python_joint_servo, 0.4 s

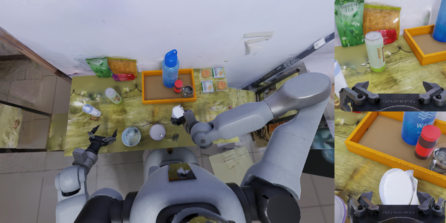R joints -154 -56 78 134 118 10 62, 355 -51 140, 53 22 -82, 38 -92 0, 85. L joints 129 -71 -75 -135 -27 30 32, 300 349 191, 78 -21 -59, -27 -96 -2, 102. Camera 160 34 957, 25 -3 -97, -8 -100 1
right.servo_j([-2.681, -0.982, 1.364, 2.335, 2.057, 0.173, 1.079])
right.gripper.move(0.085)
left.servo_j([2.252, -1.235, -1.308, -2.365, -0.474, 0.529, 0.550])
left.gripper.move(0.102)

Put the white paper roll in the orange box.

right.servo_j([-2.667, -1.023, 1.326, 2.297, 2.070, 0.208, 1.043])
right.gripper.move(0.083)
